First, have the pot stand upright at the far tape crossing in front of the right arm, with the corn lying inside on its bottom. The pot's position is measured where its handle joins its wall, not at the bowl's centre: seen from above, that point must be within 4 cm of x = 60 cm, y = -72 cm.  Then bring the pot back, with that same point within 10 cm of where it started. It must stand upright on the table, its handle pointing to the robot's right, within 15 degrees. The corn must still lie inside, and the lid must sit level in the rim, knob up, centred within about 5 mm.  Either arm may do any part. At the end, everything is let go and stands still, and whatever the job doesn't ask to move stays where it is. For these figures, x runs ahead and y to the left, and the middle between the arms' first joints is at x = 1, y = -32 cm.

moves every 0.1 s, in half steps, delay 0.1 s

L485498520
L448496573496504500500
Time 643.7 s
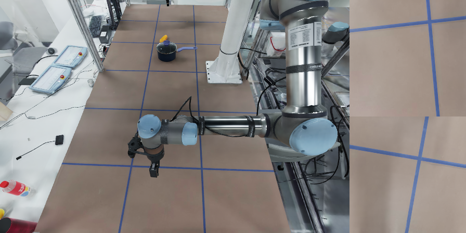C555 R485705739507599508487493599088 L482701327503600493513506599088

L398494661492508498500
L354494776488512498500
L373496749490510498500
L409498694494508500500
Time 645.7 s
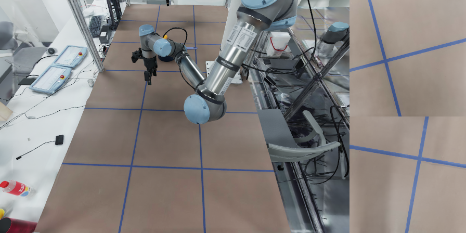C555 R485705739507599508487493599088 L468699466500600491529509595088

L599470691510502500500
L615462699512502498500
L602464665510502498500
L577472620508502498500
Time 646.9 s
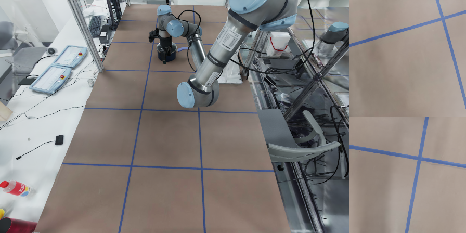C555 R485705739507599508487493599088 L489692505501600498531502595088

L498500496
L498500496
L498500496
L498500496
L498500496
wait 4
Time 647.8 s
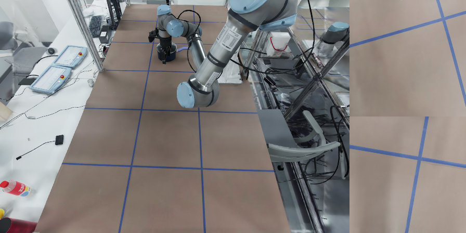C555 R485705739507599508487493599088 L489692504501600498531502595088

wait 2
L498506514
L491516544
L481534594500502502500
L474552651500504502500
L472566707500508502500
L477572753502508500500
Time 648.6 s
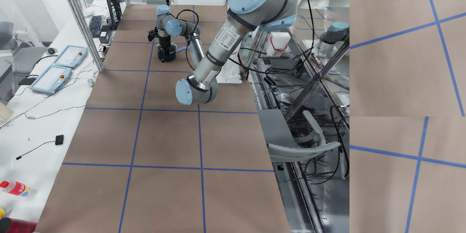C555 R485705739507599508487493599088 L486696516501600498531502595088

L486556710502508500500
L498554730502508500500
L511548744502508500500
L513536696
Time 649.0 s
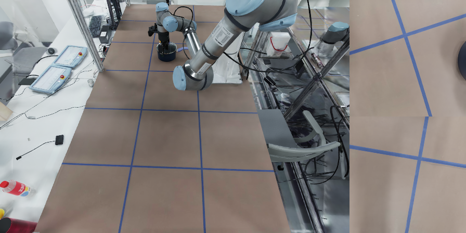C555 R485705739507599508487493599088 L484703540501600498534502594088

L524530713502506500500
L534524713502506500500
L544518713502506500500
L547512695502506502500
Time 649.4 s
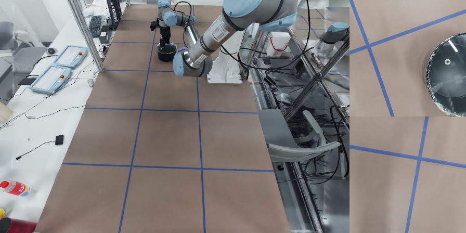C555 R485705739507599508487493599088 L487708568501600499537501593088

L542506653
L531502603
L520498563
L513498534
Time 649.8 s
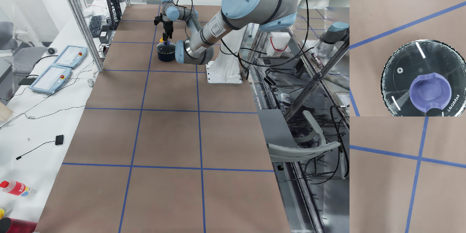C555 R485705739507599508487493599088 L491709585500600499538501592088

L508498518
L506498512
L504498508
L504498506
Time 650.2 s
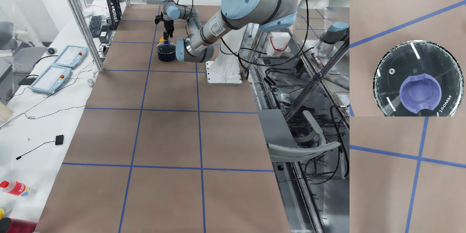C555 R485705739507599508487493599088 L491709587500600499538501592088

L502500504
hold
hold
hold
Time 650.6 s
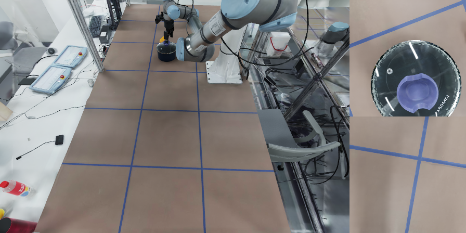C555 R485705739507599508487493599088 L492709588500600499539501592088

hold
R490508482500492500500
R468526429500468500500
R442556350500436500500
R425588256498402500500
R436578282498414500500
R446600216492396500500
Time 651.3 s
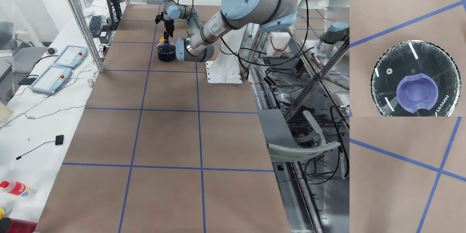C555 R478712721505599510460493591088 L492709588500600499539501592088

R466576281494422500500
R484592223488406500500
R494570286490428500500
R513580242486416500500
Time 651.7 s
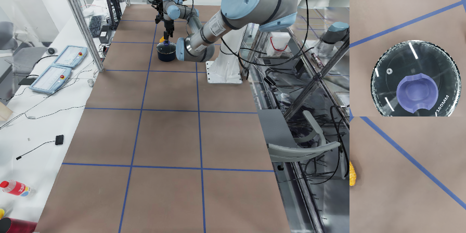C555 R474722691502600508430496571088 L492709588500600499539501592088

R515560302488438500500
R530562287486434502500
R533552317488444502500
R528538363490458502500
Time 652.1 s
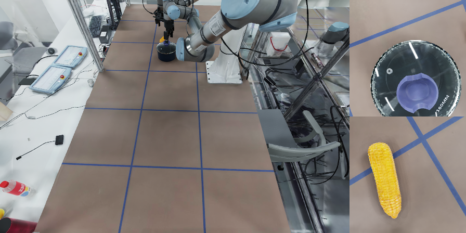C555 R476730666501600503413499549088 L492709588500600499539501592088

R521524409494472502500
R511512448496484500500
R505504472498492500500
R502502486
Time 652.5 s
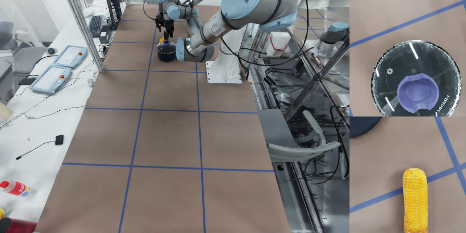C555 R478733656500600501408500539088 L492709588500600499539501592088

R500500492
R500500494
hold
hold
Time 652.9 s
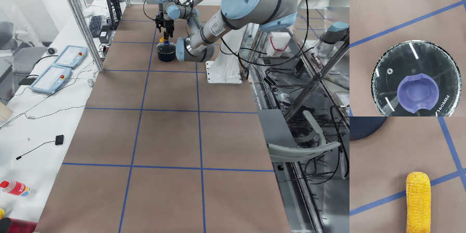C555 R479733655500600500408500538088 L492709588500600499539501592088

hold
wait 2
R494504496500500500491 L492502506
R488508488500498500491 L484504512
R485514482500498500491 L474508517
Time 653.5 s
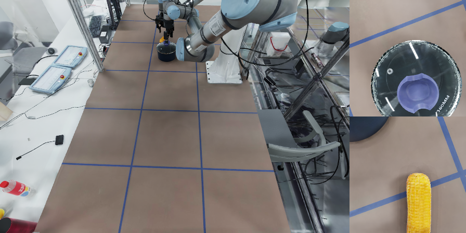C555 R478733654500600500407500538088 L491709587500600499538501592088

R483522478 L467506523
R485530480 L467512523
R486536484 L469518523
R490540490 L475526519
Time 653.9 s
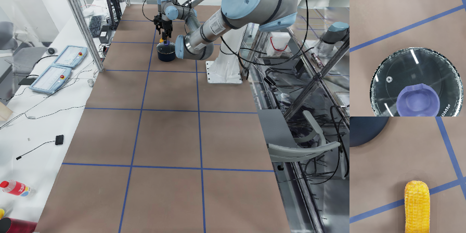C555 R476736651500600500407500537079 L488711590500600499538501592088

R494542496 L482532515
R498542498 L488536512
R500540500 L494538508
R500534502 L496536506
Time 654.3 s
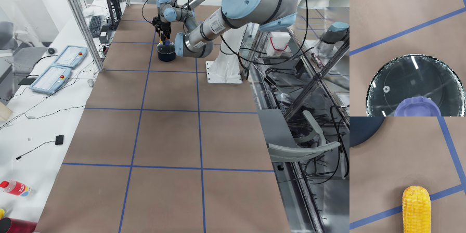C555 R476741650500600500407500537079 L485715591500600499538501592088

R500528502 L500536506
R500520502 L504530506
R500514502 L504524506
R500510502 L504516506
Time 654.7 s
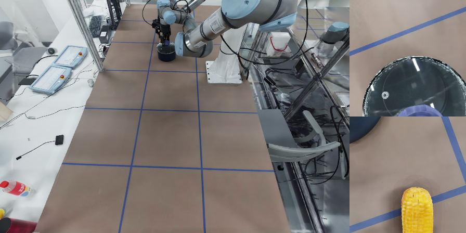C555 R475743650500600500407500537079 L485719591500600499538501592088

R500506502 L504510506
R500504502 L504504506
L506502506
R500500500500498500460 L506500506502500500460
